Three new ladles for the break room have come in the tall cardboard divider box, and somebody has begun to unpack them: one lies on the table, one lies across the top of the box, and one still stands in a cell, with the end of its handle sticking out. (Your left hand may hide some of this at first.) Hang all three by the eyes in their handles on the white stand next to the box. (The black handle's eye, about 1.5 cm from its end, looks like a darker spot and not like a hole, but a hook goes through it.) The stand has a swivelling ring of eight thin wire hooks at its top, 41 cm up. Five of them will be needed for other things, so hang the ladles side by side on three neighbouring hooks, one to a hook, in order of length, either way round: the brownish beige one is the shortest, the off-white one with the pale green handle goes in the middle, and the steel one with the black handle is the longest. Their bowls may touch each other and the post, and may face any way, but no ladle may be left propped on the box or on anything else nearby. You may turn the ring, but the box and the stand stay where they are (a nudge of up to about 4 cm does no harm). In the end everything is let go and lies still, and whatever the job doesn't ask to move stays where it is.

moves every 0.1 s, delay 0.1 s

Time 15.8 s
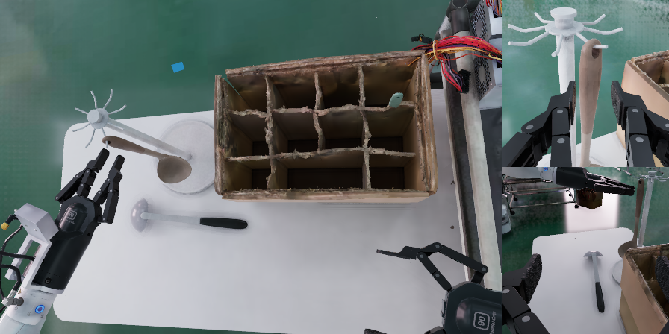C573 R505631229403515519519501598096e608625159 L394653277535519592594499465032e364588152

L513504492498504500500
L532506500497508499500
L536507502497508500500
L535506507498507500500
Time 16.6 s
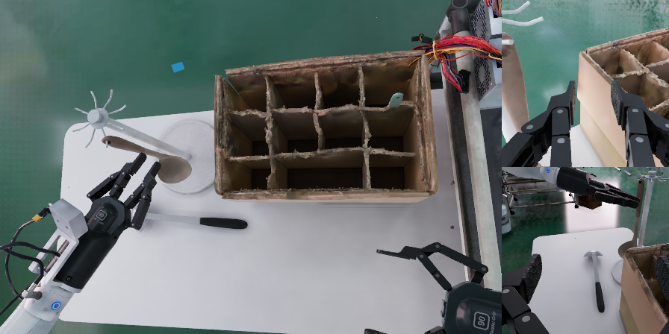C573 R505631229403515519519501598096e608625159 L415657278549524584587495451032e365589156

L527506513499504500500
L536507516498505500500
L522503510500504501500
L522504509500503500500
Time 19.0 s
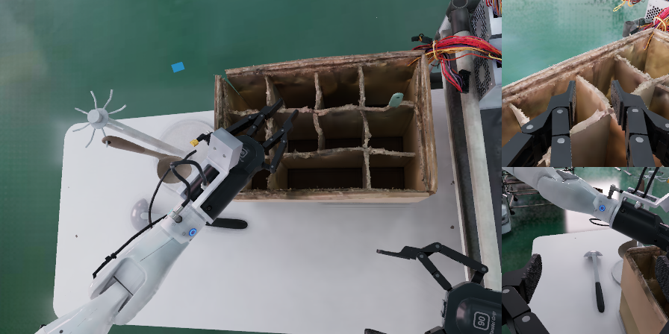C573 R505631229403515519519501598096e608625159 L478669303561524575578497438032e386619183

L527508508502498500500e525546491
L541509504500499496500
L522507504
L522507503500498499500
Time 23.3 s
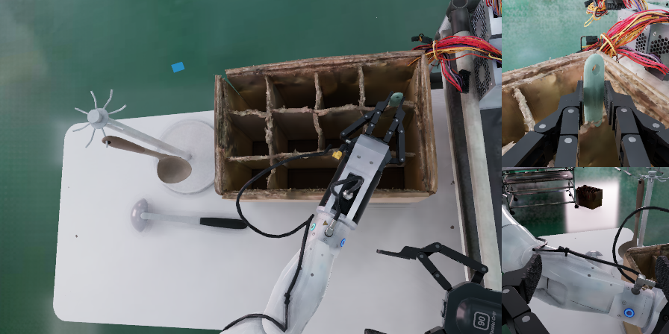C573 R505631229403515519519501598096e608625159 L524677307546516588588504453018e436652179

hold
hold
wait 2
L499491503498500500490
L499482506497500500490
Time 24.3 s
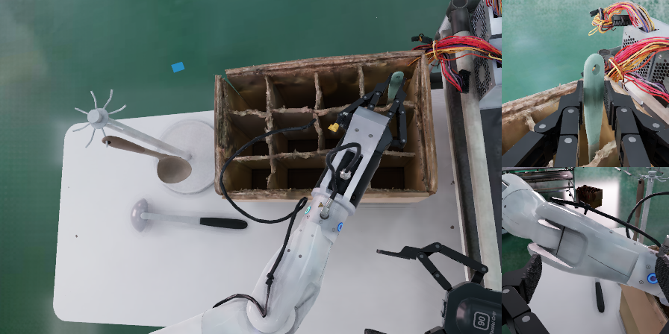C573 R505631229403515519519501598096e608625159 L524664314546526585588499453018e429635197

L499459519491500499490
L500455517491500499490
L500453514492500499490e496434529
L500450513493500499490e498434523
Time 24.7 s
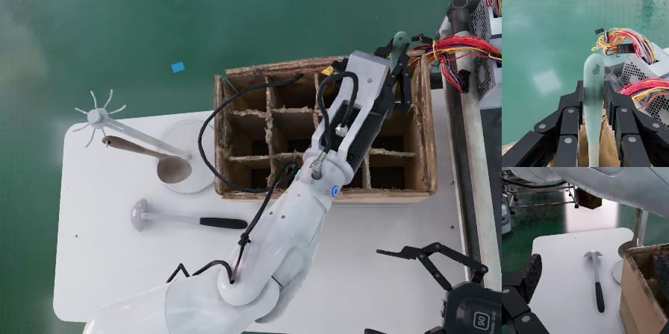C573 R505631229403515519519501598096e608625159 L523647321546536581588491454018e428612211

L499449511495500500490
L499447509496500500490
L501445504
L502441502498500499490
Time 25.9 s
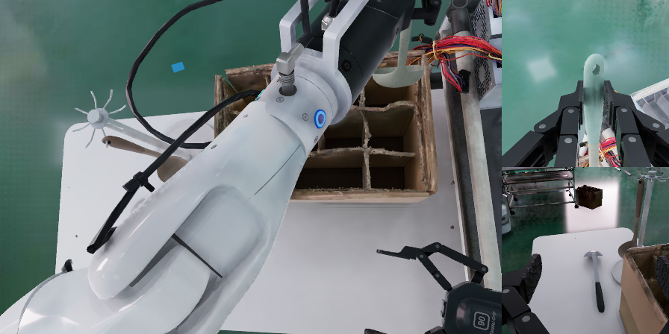C573 R505631229403515519519501598096e608625159 L523605325546542578588488455018e429573216

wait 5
L486498504502500500490
L471498509504499501490
L460500514505497501490
L474500509503498500490
L475500507503499500490
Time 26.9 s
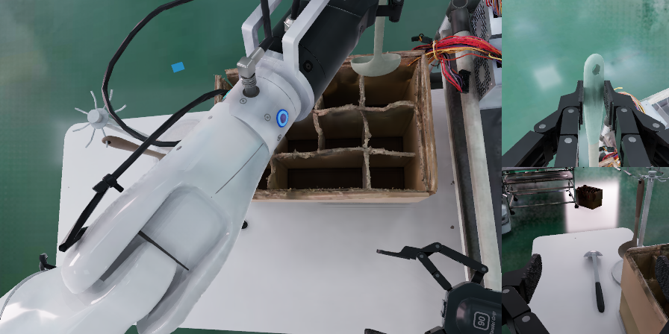C573 R505631229403515519519501598096e608625159 L512604329544538581589491456018e422575215

L470499508504499500490
L460501512504497501490
L473500508503498500490
L475500506503499500490
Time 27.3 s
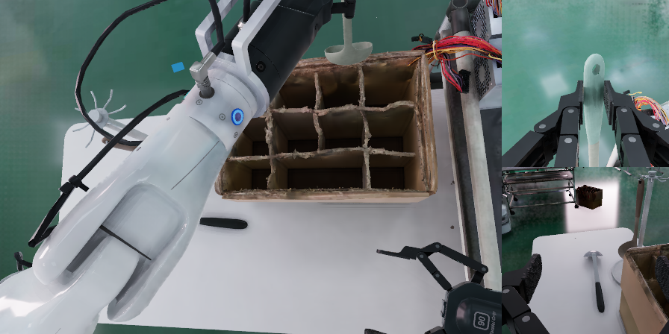C573 R505631229403515519519501598096e608625159 L501603333542534584590494457018e414579213

L470501506504499500490
L460501509504498501490
L473501506502498501490e484503492
L475501505502498500490
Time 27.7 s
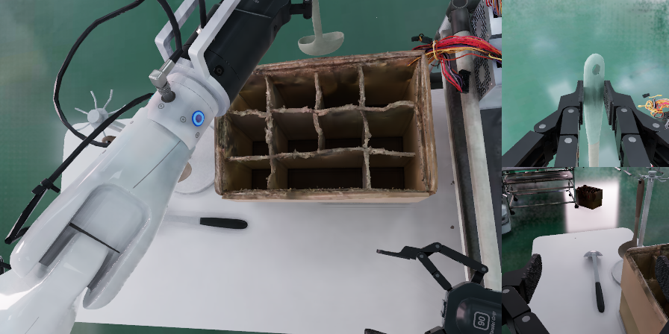C573 R505631229403515519519501598096e608625159 L489604336541530586591496459018e406582210

L470502505504499500490
L459505507504498501490
L472504504
L475502502502499500490
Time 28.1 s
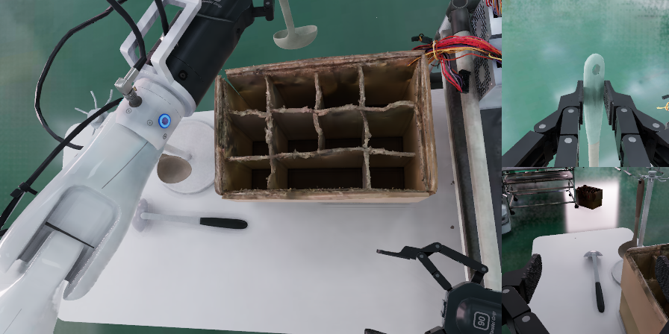C573 R505631229403515519519501598096e608625159 L478605338539527588592499460018e399585207

L469504502503498500490
L458508503503497500490
L474504502
L474502501502499500490
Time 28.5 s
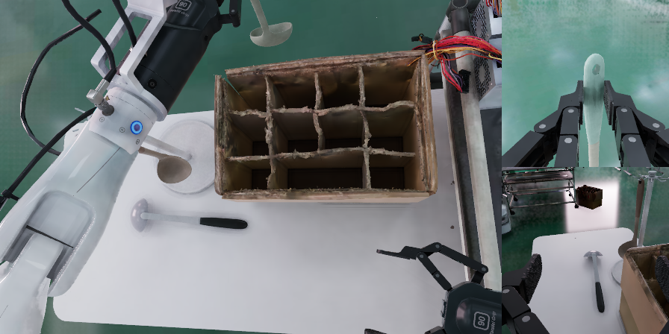C573 R505631229403515519519501598096e608625159 L466606339537523590592501462018e393588202

L469505499502499501490
L458509500502497501490
L472507500
L474506499
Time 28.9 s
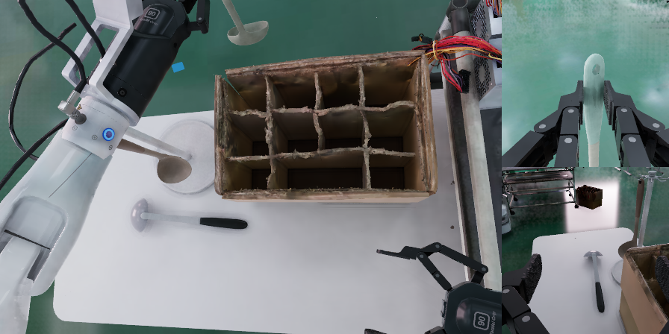C573 R505631229403515519519501598096e608625159 L454608339535521591593503463018e387589197

L469506498501499501490
L457506498502497501490
L472504498
L473507497
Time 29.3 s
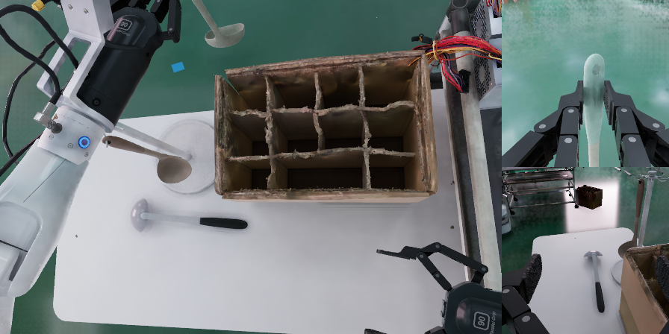C573 R505631229403515519519501598096e608625159 L442610339534520592593505465018e383588192

L470507496501499500490
L458506496501497499490
L473505496
L473503495500498500490
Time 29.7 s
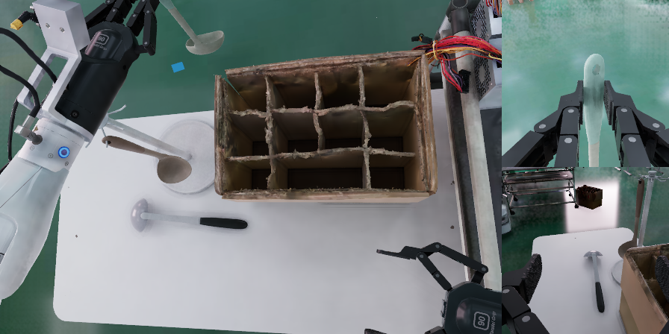C573 R505631229403515519519501598096e608625159 L431613337532519593594506466018e379584188

L470504493
L461508492500498500490e498469493
L473505495e500477497
L473503493
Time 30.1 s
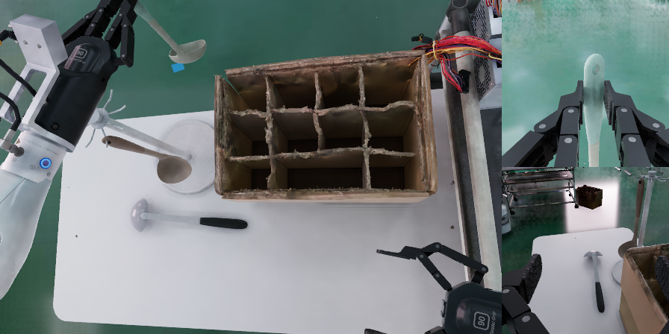C573 R505631229403515519519501598096e608625159 L420616335530519594595504469018e377577185

L470506490501500504490
L464510488499499503490
L475506493
L476505492500499502490e495502492
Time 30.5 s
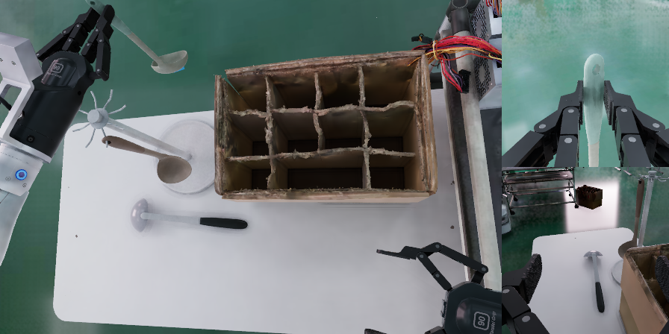C573 R505631229403515519519501598096e608625159 L408619332529520594595507469018e376573183

L473507488e493504489
L463511486499498501490
L475509490
L478506489498499501490
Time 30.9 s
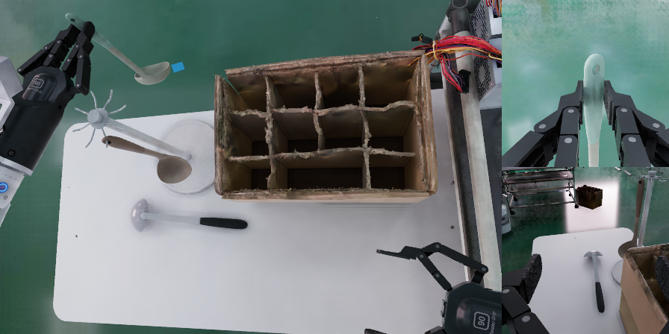C573 R505631229403515519519501598096e608625159 L398622327527522594595508470018e374574180

L474507486498499500490
L464510483498498501490
L476508489
L479507487498499500490
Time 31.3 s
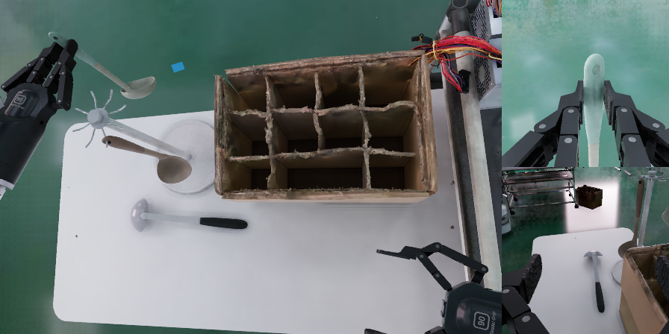C573 R505631229403515519519501598096e608625159 L387625323526524594596508472018e373573177

L477509483497499500490
L467513479496498501490
L478507486
L482508484498500500490e495505491
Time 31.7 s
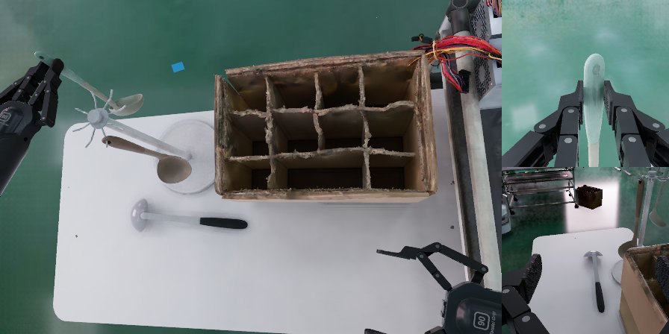C573 R505631229403515519519501598096e608625159 L378629316524528593596506473018e371573174

L481510478496500499490
L475514476495499500490
L481513474495500500490
L485515471495501499490
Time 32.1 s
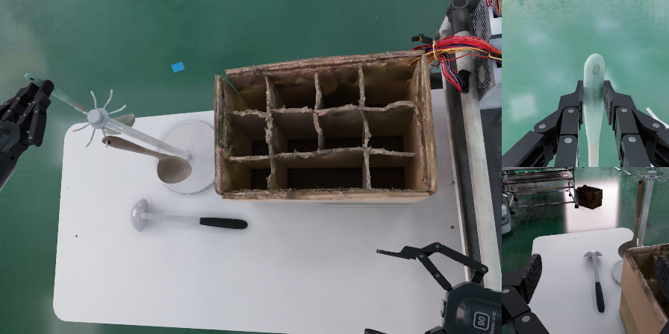C573 R505631229403515519519501598096e608625159 L371633307525533591596503472018e370574171

L487514474495501498490
L493515473494502498490
L500518469493503498490e495506486
L500517473494502498490e495507485
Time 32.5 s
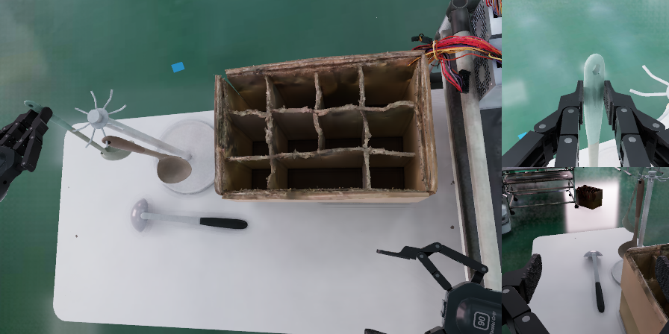C573 R505631229403515519519501598096e608625159 L369639296529540587595498469018e369575167

L505514476495503497490
L512516477494504496490
L513516478494504497490
L506511486496502499490
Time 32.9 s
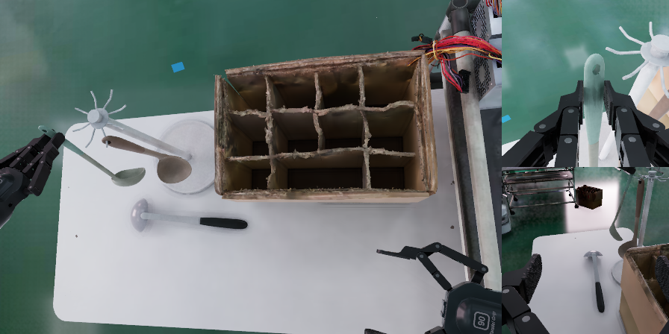C573 R505631229403515519519501598096e608625159 L373645286535546582593491464018e367576164

L506507491497501499490
L509507492497502498490
L509508491496502498490
L507506493497501499490
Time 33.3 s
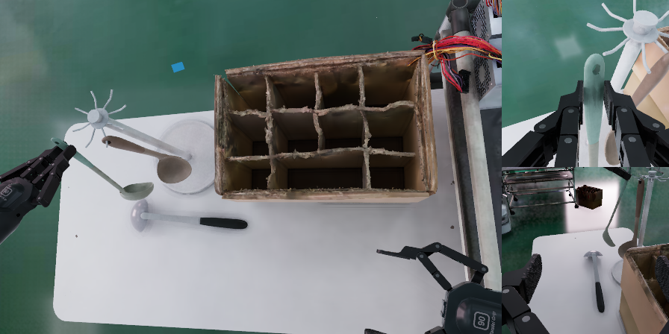C573 R505631229403515519519501598096e608625159 L376648283538549579592488463018e367576164

L506504495498501499490e499504497
L504505495e499506498
L502504496499501499490
L503504496498501499490e500503503
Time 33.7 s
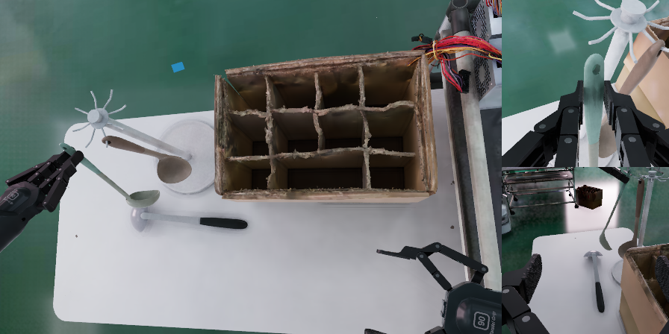C573 R505631229403515519519501598096e608625159 L378650280540550577591485461018e367576163

L504504496
L504502498
Le500501502
L498501500e501502505
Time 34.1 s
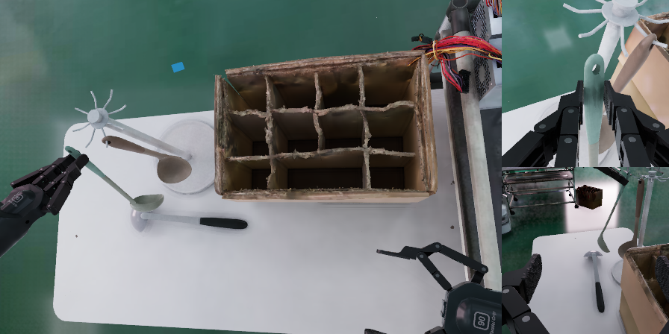C573 R505631229403515519519501598096e608625159 L380651279541551576591485461018e367576163

Le501503504
Le501503504
Le501503504
Le501503504
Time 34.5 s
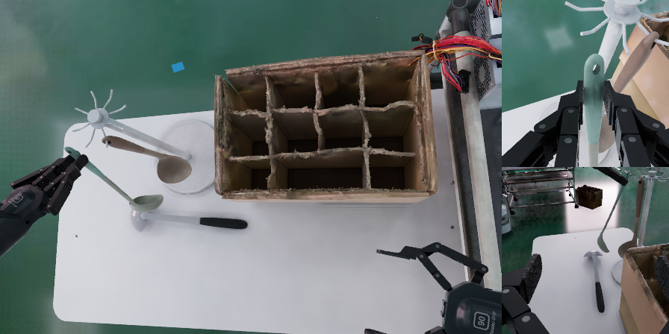C573 R505631229403515519519501598096e608625159 L380651279541551576591485461018e367576164

Le501504504
Le500504504
L505500505497502498490e506503522
L511501510494503497490e512508539
L517499513496503498490
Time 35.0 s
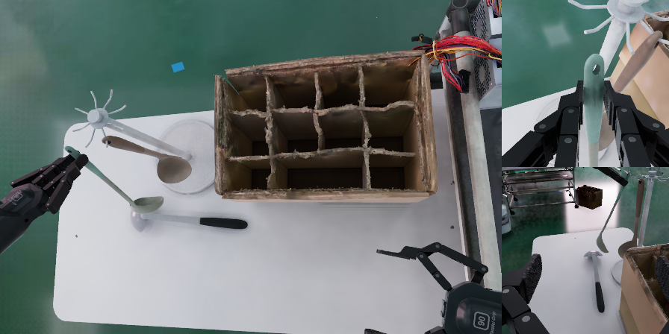C573 R505631229403515519519501598096e608625159 L381651281543553573590481461018e368576168

L516500511
L511501505499501500490
L510501501500502500490
L509501497500502500490
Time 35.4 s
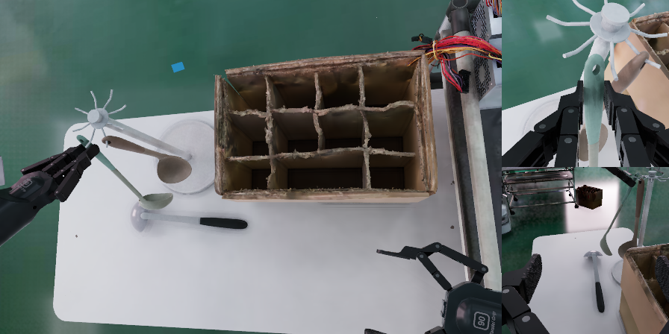C573 R505631229403515519519501598096e608625159 L386651284545554571589480458018e371575173

L509501495500502500490
L508500496500502500490
L507501496500502500490
L506501496
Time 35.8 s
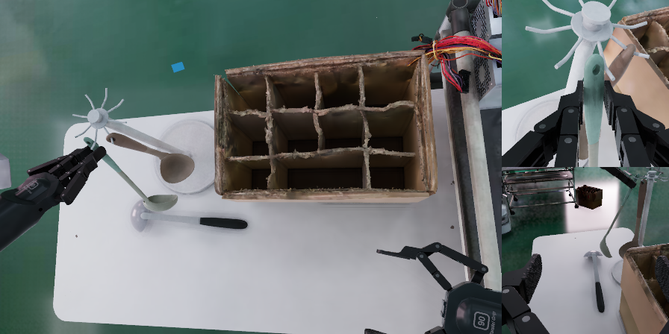C573 R505631229403515519519501598096e608625159 L390651282548553570587480456018e370574172

L505501497499501500490
L499501492
L496501487
L497500483500501500490e493503479
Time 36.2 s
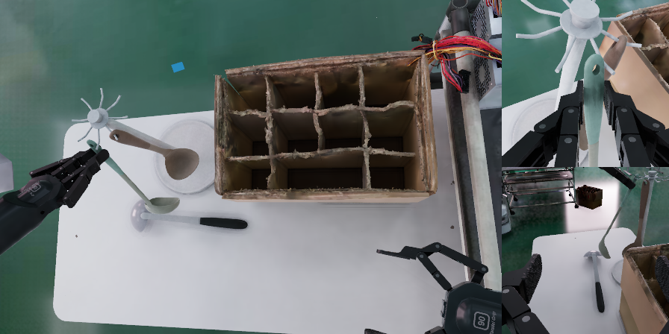C573 R505631229403515519519501598096e608625159 L390650280548554569587480455018e369574169

L500499485501501500490e493503480
L501497490
L502499494501501501490
L504498497501502501490
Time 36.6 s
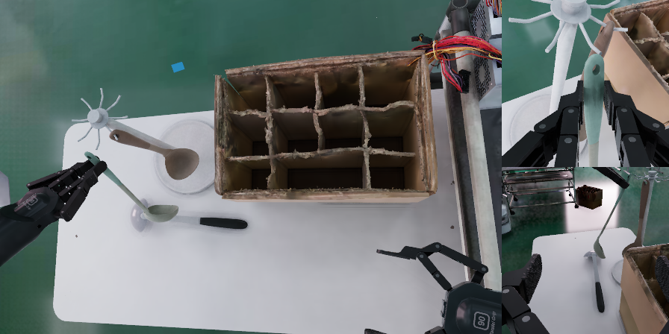C573 R505631229403515519519501598096e608625159 L391650275549553569586481453018e367574164

L506498497501502500490
L507497497501502500490
L507497497501502500490
L504498498
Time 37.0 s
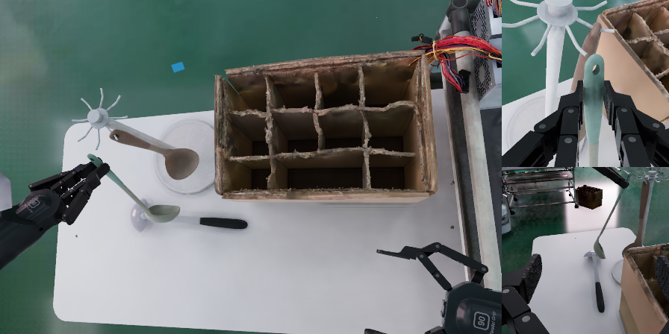C573 R505631229403515519519501598096e608625159 L394648275551552569585482451018e367574163

L501500498
hold
L499501499
L499502499
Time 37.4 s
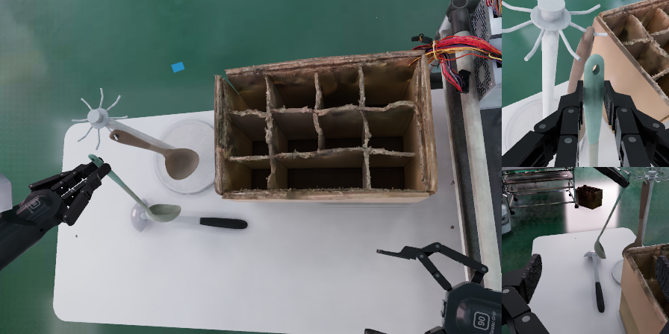C573 R505631229403515519519501598096e608625159 L394648274551552569585482450018e367574162

L499502499
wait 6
L500501502501501500490
L500502505
L501500508501500499490
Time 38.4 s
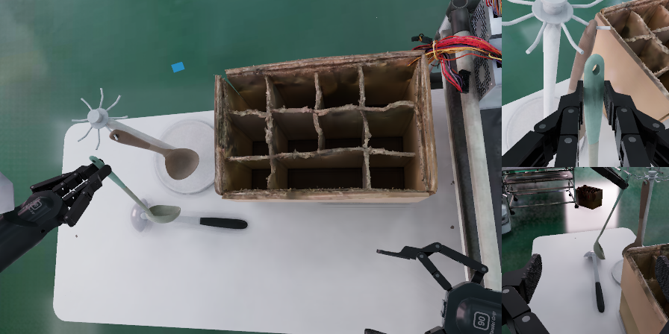C573 R505631229403515519519501598096e608625159 L393650274551552568585482450018e367575163

L502499509
L501500507
L502499507
L502498507
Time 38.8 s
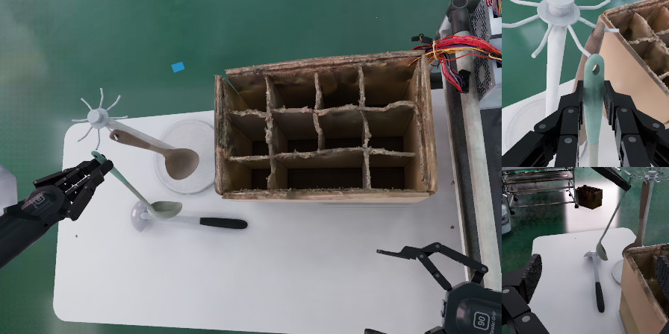C573 R505631229403515519519501598096e608625159 L394651277551552569585482450018e368576167

L502498507
L501499508
L500500500
L500500500
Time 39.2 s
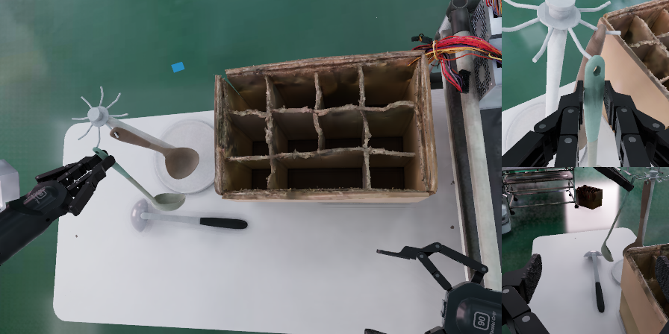C573 R505631229403515519519501598096e608625159 L394651278552551568585482450018e369577169

L499498502
L500498503
L501497502
L501497502
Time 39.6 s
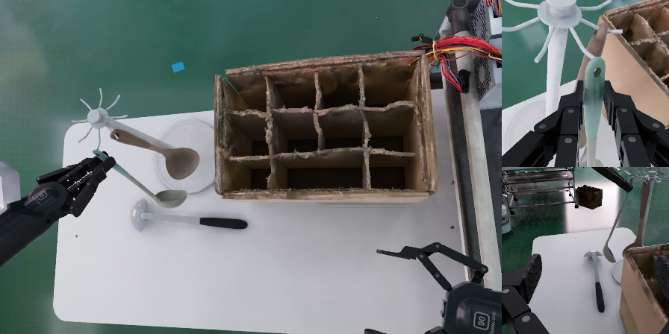C573 R505631229403515519519501598096e608625159 L394652278552551568585482450018e369577168

L500497502
L499497502
L499498502
L500498502
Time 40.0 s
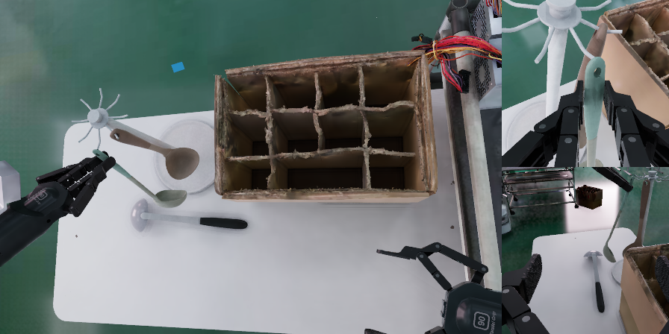C573 R505631229403515519519501598096e608625159 L394652278551551569585482450018e369576168

L501498502
L501498501
hold
hold
hold
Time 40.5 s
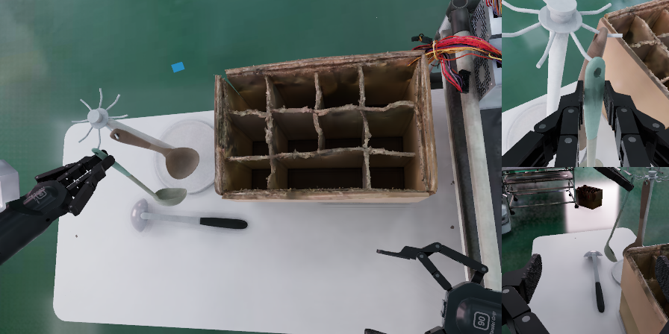C573 R505631229403515519519501598096e608625159 L394651279552551569585482450018e369576168

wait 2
L501500496
L501499494499500500490
L500500494
L500498496497500501490
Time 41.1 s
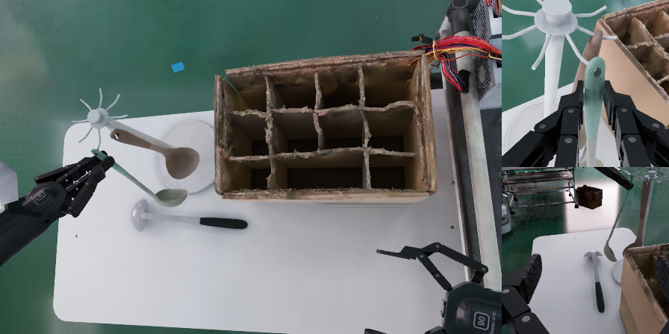C573 R505631229403515519519501598096e608625159 L395650278552551569585482450018e368575167

L501495497496500501490
L502496499
L502500498
L500504498
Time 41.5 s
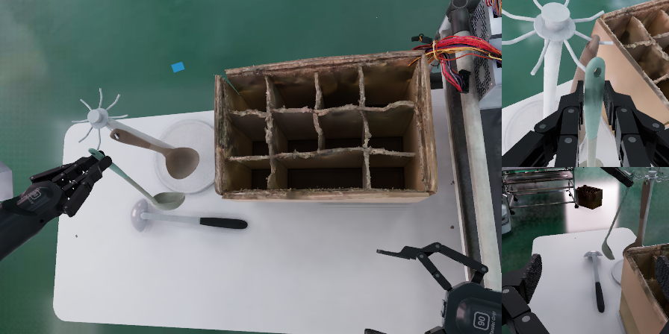C573 R505631229403515519519501598096e608625159 L395648277551553567585481450018e369573167

L499502499
L500502499
hold
hold
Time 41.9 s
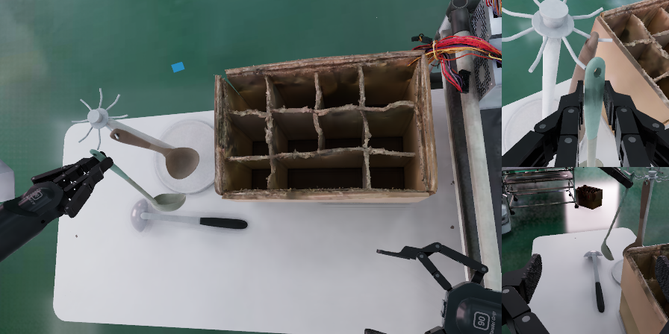C573 R505631229403515519519501598096e608625159 L395648277551554567585481450018e369573167

hold
hold
L498502500
L498502500
L499502501
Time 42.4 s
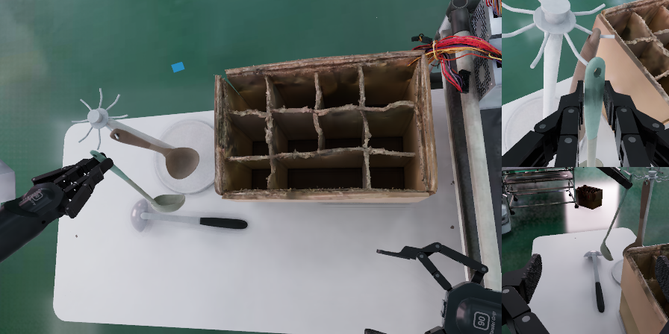C573 R505631229403515519519501598096e608625159 L394650277551554567585481451018e369573167

L501500502
hold
L502498501
L502498501
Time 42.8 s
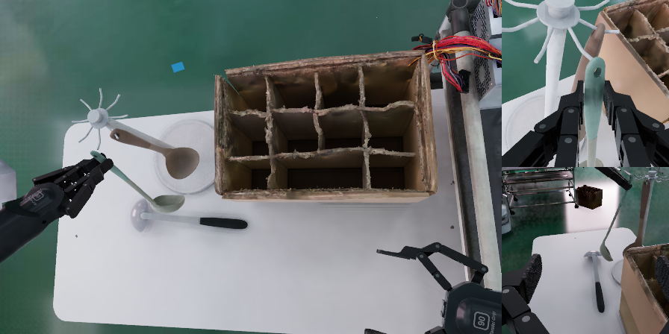C573 R505631229403515519519501598096e608625159 L394650277551554567585481451018e369574168

L502498501
L502498501
L501499500
hold
